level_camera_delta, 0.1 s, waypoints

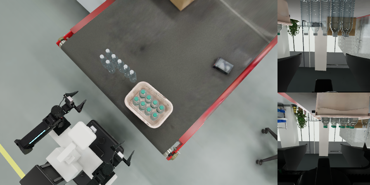R -68 1262 -73, 68 7 73, -73 2 68, 84. L -409 1278 268, 72 13 69, -69 2 72, 84. Camera 1488, 0 97 23, 100 0 0

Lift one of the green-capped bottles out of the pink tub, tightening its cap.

R500500510500500500495
